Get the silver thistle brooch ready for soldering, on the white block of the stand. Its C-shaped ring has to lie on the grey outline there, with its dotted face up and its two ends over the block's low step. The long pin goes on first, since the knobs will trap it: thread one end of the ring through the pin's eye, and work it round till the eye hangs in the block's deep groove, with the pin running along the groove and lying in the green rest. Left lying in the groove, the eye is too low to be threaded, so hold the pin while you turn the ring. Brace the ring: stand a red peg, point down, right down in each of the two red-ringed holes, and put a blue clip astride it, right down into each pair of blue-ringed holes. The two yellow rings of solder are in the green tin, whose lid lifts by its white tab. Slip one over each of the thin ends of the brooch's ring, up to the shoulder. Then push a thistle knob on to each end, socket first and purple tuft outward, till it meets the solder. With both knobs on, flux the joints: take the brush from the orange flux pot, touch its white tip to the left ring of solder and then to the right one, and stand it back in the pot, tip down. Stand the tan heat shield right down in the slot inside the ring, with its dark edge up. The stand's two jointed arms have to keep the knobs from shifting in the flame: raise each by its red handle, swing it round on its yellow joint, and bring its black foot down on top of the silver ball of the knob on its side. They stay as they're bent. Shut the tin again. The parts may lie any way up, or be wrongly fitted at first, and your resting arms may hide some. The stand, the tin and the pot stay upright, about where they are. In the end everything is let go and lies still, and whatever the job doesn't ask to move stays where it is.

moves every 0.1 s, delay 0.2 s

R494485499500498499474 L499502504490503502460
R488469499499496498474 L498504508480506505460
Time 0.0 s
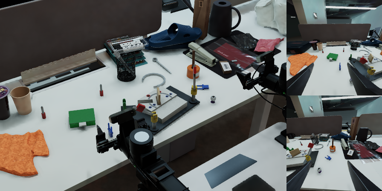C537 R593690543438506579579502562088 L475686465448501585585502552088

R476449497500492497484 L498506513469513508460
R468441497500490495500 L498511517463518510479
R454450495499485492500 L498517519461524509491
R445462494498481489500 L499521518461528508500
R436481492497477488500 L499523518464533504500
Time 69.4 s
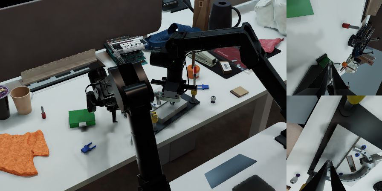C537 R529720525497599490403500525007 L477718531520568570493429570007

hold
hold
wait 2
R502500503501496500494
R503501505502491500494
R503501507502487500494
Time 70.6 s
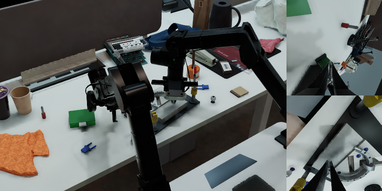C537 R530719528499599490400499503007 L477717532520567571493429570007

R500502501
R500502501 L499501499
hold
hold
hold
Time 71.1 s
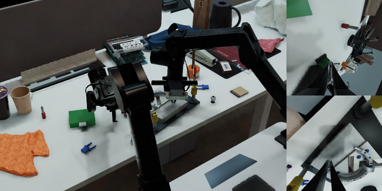C537 R530720528499599490400499500007 L477717532520568571493429570007

R501501503500495499494 L500501499
R502501505499491499494 L500502499
R502502506500489500494 L500502499
R502502506500490500494 L500502499
R501503506500491499494 L500502500
R501503506500491499494 L500502500
R501503506500491499494 L500503500
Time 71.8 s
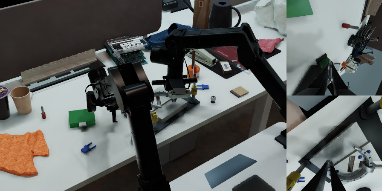C537 R530720531500599489401498486007 L477718531520568571493429570007

R501502507500491499494 L500502501
R501502505501494499494
R501501502501497499494
hold
hold
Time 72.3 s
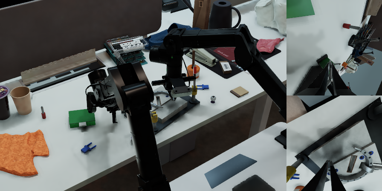C537 R530720533501599489403498476007 L477718531520568571493429570007

hold
hold
hold
hold
hold
hold
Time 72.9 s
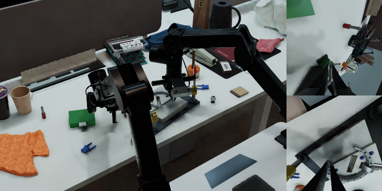C537 R530720533502599490403499475007 L477719531520568571493429570007

R500501500500500500526 L500500500500500500525
R500500500500500500526 L500500500500500500525
R500500500500500500519 L501499500500500499519
hold
hold
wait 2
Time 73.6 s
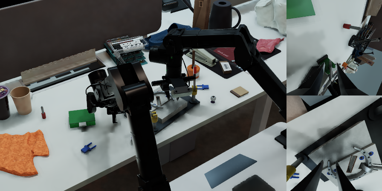C537 R530720533501599490403499475031 L477719531520568571493429570031

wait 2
R503490495499501500500 L497492491500502501500
R506479489 L494484482500503502500
R525473486496512505500 L488483473499514512500
R543474485494523509500 L485489469498525521500
R553477492491535514500 L483497464499535525500
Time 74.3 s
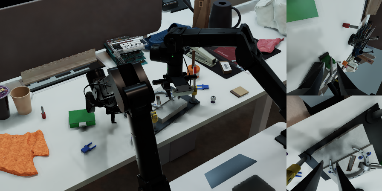C537 R534716529501599488402498478031 L476714526521569569500429571031

R556481498489541518500 L482499461501540526500
R553485501487543520500 L481501459505543524500
R548487505486543520500 L483502460507545523500
R539492512484542521500 L483504459510545521500
R535495518482541521500 L484505459513545519500
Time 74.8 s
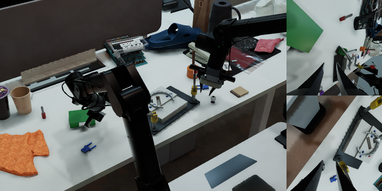C537 R563708527468593481411478541031 L467714509530577557562439550031

R526501527481539523500 L484505459518544517500
R519505533481538524500 L484505459521543516500
R507512544480535526500 L484505459525541517500
R498516554480534527500 L484505460528539517500
R487521560481529526500 L484506461531536517500
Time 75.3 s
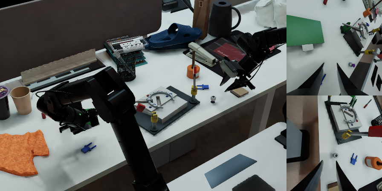C537 R577711539430571490464478591031 L457717489544573552589457486031

R480522562484524525500 L485507463533533517500
R479516550489517520500 L490507471528525514500
R482510538493512515500 L494507479523518510500
R489501521497505509500 L499502491514510505500
R494497509499501505500 L502499497507504501500
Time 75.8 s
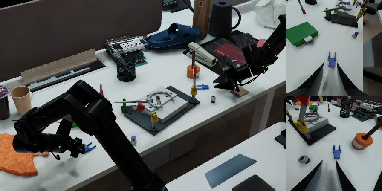C537 R570724563411546505505497600031 L449723473552561560578495437031

R497494502500499503500 L503496500
R498496500 L504496501
R498497500 L504497500
R498497500 L504497500
R499498500 L503497500
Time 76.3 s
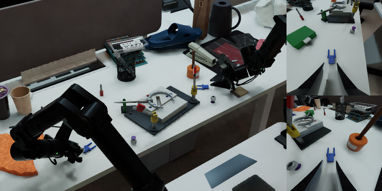C537 R569723565410543506506499600031 L448723472552559561576501434031

L502498500
hold
hold
hold
hold
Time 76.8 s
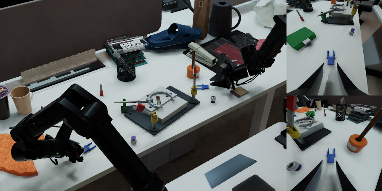C537 R568723565410542506506498600031 L449723472553558561576500435031

R496506501 L500499500500499500500
R491513501 L500499501500498500500
R488517502 L501507504
R489517503 L503514506
R494510504 L505518507
R498504504 L505520508
R500501503 L502514505
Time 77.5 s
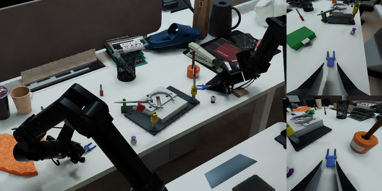C537 R564729565409542504505500600031 L451726473552558562576500436031

R500501503 L500507502
R501501503 L499503500
R501501502 L500502500
L500502500
L500502500
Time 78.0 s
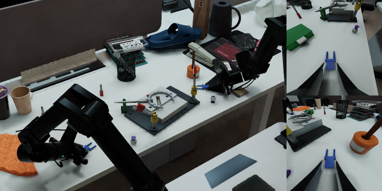C537 R564729565409542505505499600031 L451728475552558562576501435031

L500502500
hold
hold
hold
hold
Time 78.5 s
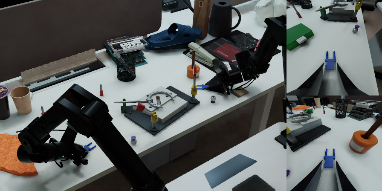C537 R564729565410542506506499600031 L451729475552558562577500436031

R500500500500500500480 L500500500500500500480
R500500500500500500480 L500500500500500500480
R500500500500500500488 L500500500500500500488
R500500500500500500492 L500500500500500500492
R500500500500500500492 L500500500500500500492
R500500500500500500492 L500500500500500500492
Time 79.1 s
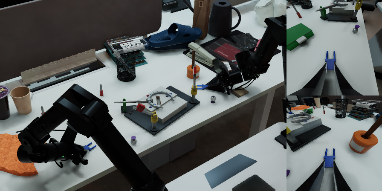C537 R564729565410542506506499600020 L452729475552558562577500436019

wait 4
L501491500
L501481501499501501490
L509465507497508506490
L517454512494515511490
L527446517491523516490
L531444517490526519490
L534445518491528524490
L534447518492528527490
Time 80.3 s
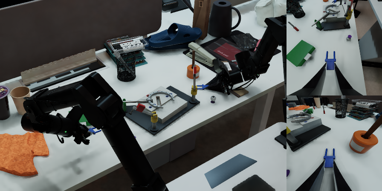C537 R564729565410542506506499600020 L459708482553572545558507419019

L533454520497527532490
L532460520502527536490
L531467524505526538490
L530471530507526539490
L534483535502527537490
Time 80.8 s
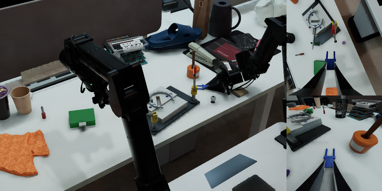C537 R564729565410542506506499600020 L475687493526593524509523403019

L537491538497528536490
L537508538494527535490
L534520535494526535490
L530530535503523534490
L530535538513522532490
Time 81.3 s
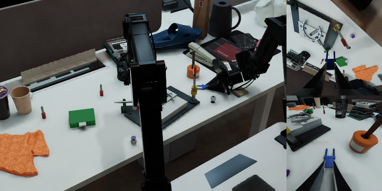C537 R564729565410542506506499600020 L495687510486597517454509412019

L524534536516517526490
L518527535517513521490
L507521524513507513490
L500519514509502508490
L497508508506500505490
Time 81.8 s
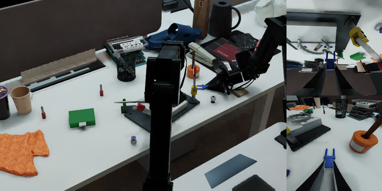C537 R564729565410542506506499600020 L508707522462585537430500429019

L496499507504499504490
L497494505503499503490
L497494504502499503490
L497494504502500503490
L497494503502500503490
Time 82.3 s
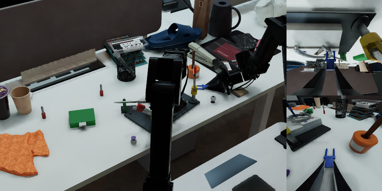C537 R564729565410542506506499600020 L507710523461583539430501429019

L498495503502500502490
L499496502
L499497502
L499497501
L500498501
